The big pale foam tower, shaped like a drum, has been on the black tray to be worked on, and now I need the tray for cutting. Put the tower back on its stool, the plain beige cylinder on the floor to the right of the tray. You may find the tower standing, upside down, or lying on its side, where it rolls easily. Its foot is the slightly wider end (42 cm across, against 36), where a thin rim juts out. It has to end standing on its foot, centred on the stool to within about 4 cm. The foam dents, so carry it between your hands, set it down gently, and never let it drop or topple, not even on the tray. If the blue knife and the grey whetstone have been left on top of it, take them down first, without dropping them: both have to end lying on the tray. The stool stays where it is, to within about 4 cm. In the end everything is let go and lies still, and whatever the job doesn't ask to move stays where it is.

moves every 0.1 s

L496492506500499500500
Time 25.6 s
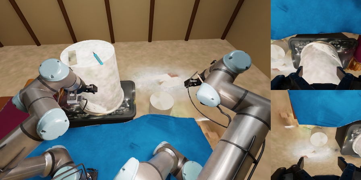C546 R579627377498587550400500497088 L428631370496588547400498494088

L492484511500497500500
L484467525500494500500
L476453537499491501500
L468441551498489501492
L462434562498488501492
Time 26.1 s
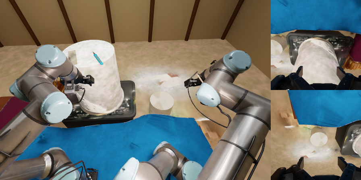C546 R579627377498587550400500497088 L423620378492588546401498487088

L457432571498487500492
L453433577498487500490
L450435581498487499500
L447438583499488499500
L449445578500489499500
